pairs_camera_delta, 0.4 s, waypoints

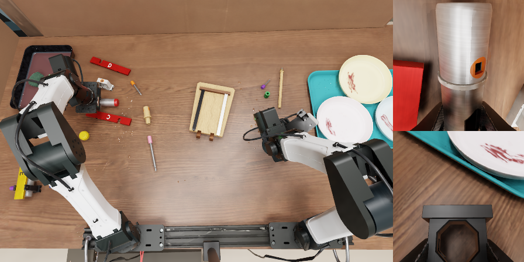R 324 1 797, 62 -20 76, 59 75 -29, 42. L -355 -104 864, 3 7 100, 1 -100 7, 28. Camera 795, -3 -32 -95

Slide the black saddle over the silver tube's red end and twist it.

R: position x=-35 y=+23 z=-28 rotation rx=-3.8 ry=+12.0 rz=-26.6 grip=-42 | L: grip=-28
